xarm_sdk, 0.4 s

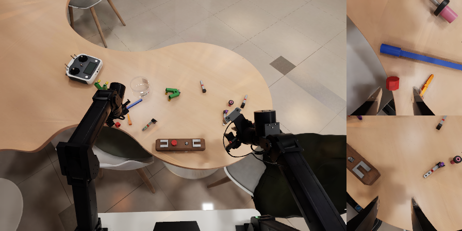R 349 -222 169, 49 37 -79, 60 -80 -1, 42. L 482 269 58, 18 21 -96, 72 -69 -2, 41. Camera 48 6 877, 48 -1 -88, -3 -100 -1
right.set_servo_cartesian([348.6, -222.3, 169.0, -179.4, -37.6, 36.3])
right.set_gripper_position(404)
left.set_servo_cartesian([481.6, 268.6, 58.5, -178.8, -16.1, 46.1])
left.set_gripper_position(398)

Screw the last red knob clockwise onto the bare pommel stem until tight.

right.set_servo_cartesian([348.7, -222.2, 168.9, -179.3, -37.6, 36.3])
right.set_gripper_position(416)
left.set_servo_cartesian([475.9, 276.9, 60.7, -180.1, 0.2, 46.4])
left.set_gripper_position(392)
